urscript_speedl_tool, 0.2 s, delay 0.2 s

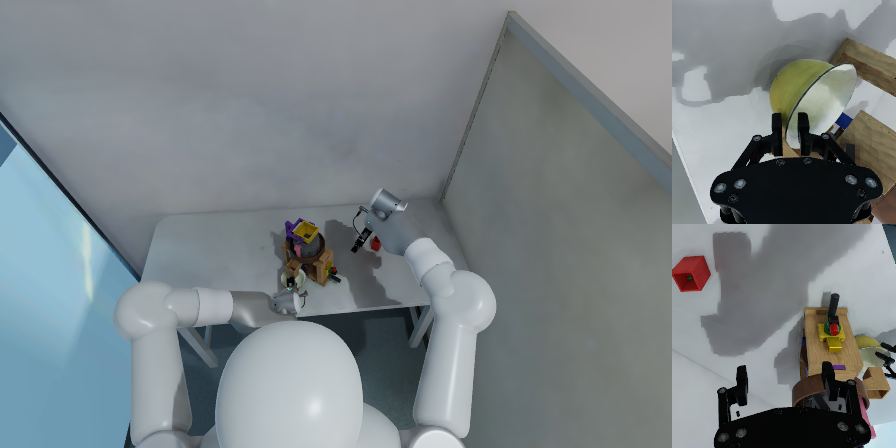R 90 939 683, -22 95 20, -50 7 -86, 68. L -130 1088 590, 1 78 63, -22 -61 76, 13. Camera 1142, 1 78 63, 100 -1 0

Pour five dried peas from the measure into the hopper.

speedl(in_tool([0.019, -0.032, 0.044, 0.29, -0.16, 0.46]), a=5) # right
rq_move(80) # right
speedl(in_tool([0.009, 0.008, -0.074, 0.00, 0.00, 0.00]), a=5) # left
rq_move(213) # left
